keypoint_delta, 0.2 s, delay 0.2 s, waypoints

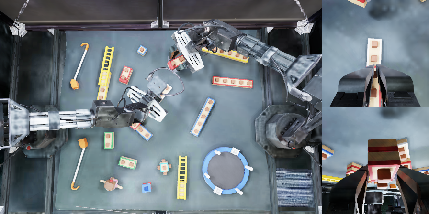R 40 765 243, -43 88 -22, 46 1 -89, 31. L -19 783 127, 38 83 41, 78 -4 -63, 0. Camera 853, -1 99 11, 100 1 0

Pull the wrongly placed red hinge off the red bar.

R515514520512500490477499542 L500500500500501500499501500
